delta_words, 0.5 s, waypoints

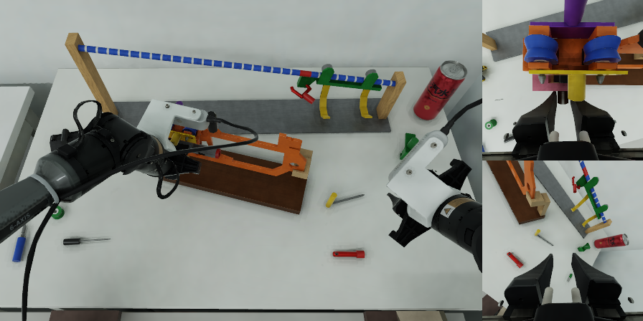R 257 530 247, -9 74 66, 63 -47 62, 30. L -140 580 328, 9 92 37, 97 1 -26, 22. Camera 705, -1 87 50, 100 1 0

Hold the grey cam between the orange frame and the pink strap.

R right 0 tipaway 1 open 1 L left 2 up 7 near 6 tipnear 1 open 12
